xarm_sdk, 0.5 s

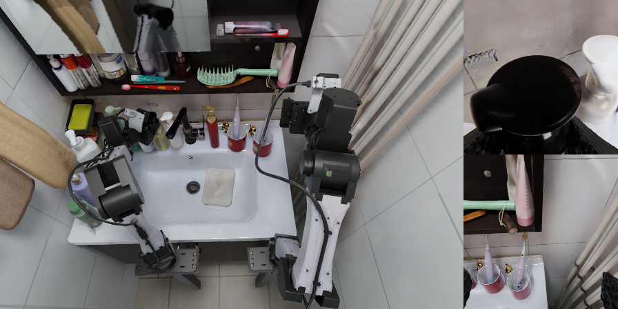R 265 -222 483, 93 -8 -37, -9 -100 0, 94. L 476 266 162, 83 -44 -35, -48 -88 -4, 44. Camera -160 -32 946, 53 -1 -85, -2 -100 -1
right.set_servo_cartesian([265.0, -221.5, 482.9, -179.7, -68.3, -5.4])
right.set_gripper_position(850)
left.set_servo_cartesian([476.1, 266.0, 161.6, -173.6, -69.4, -34.8])
left.set_gripper_position(398)

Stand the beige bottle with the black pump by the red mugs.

right.set_servo_cartesian([265.0, -221.5, 483.1, -179.8, -68.4, -5.4])
left.set_servo_cartesian([474.9, 264.4, 178.5, -169.6, -70.1, -39.0])
left.set_gripper_position(308)
